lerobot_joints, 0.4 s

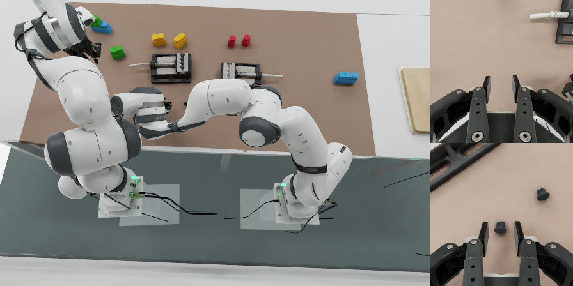R joints 51 46 29 -75 -53 97 126, 345 206 48, 47 -32 -82, -56 -83 0, 34. L joints 55 -35 -40 -132 -23 103 24, 417 475 244, 0 0 -100, 8 -100 0, 34. Camera -206 -27 1177, 31 0 -95, 4 -100 1
{"right_j1.pos": 51.1, "right_j2.pos": 46.0, "right_j3.pos": 28.5, "right_j4.pos": -75.1, "right_j5.pos": -53.2, "right_j6.pos": 97.0, "right_j7.pos": 126.2, "right_grip.pos": 39, "left_j1.pos": 54.6, "left_j2.pos": -35.4, "left_j3.pos": -40.5, "left_j4.pos": -131.6, "left_j5.pos": -23.2, "left_j6.pos": 103.2, "left_j7.pos": 24.1, "left_grip.pos": 39}

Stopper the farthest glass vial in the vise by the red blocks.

{"right_j1.pos": 51.3, "right_j2.pos": 47.6, "right_j3.pos": 28.1, "right_j4.pos": -74.9, "right_j5.pos": -53.9, "right_j6.pos": 98.1, "right_j7.pos": 127.0, "right_grip.pos": 39, "left_j1.pos": 54.5, "left_j2.pos": -35.4, "left_j3.pos": -40.5, "left_j4.pos": -131.6, "left_j5.pos": -23.2, "left_j6.pos": 103.3, "left_j7.pos": 24.1, "left_grip.pos": 39}
